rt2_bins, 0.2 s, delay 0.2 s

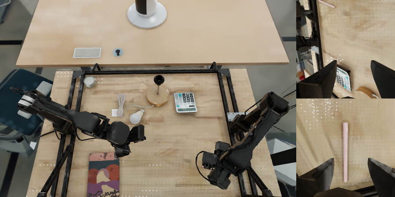R -206 -293 97, 0 -1 -100, 95 -30 0, 41. L -104 57 220, 0 -71 -70, 1 70 -71, 41. Camera -297 18 1031, 43 0 -90, -1 -100 -1

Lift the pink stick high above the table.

0 127 132 102 128 128 128 128 128 128 128 128 128 128 128
